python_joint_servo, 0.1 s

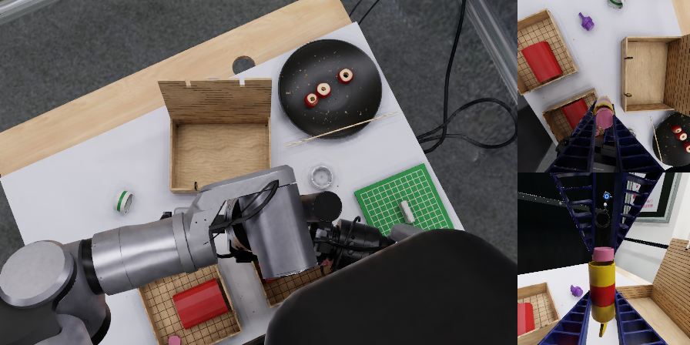R joints 1 -9 28 -49 27 -61 -79, 258 17 137, 61 79 8, 78 -62 11, 30. L joints -66 24 -76 -111 50 101 -76, 258 26 199, 18 18 -97, 90 -42 9, 23. Camera 171 29 1129, 15 -7 -99, -43 -90 0
right.servo_j([0.017, -0.156, 0.486, -0.849, 0.475, -1.069, -1.375])
right.gripper.move(0.030)
left.servo_j([-1.153, 0.417, -1.331, -1.929, 0.871, 1.762, -1.321])
left.gripper.move(0.023)

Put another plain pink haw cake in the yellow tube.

right.gripper.move(0.018)
left.servo_j([-1.159, 0.416, -1.347, -1.917, 0.872, 1.747, -1.324])
left.gripper.move(0.009)
